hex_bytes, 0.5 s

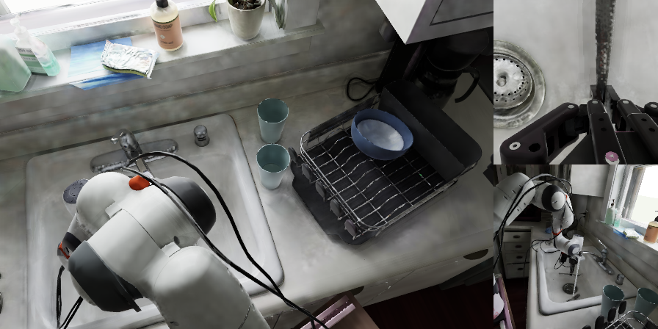R -384 1136 360, 1 100 -7, -100 1 6, 11. Camera 993, 0 87 49, 100 0 0

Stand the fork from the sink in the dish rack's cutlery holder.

7FC8007F0800800800FFF
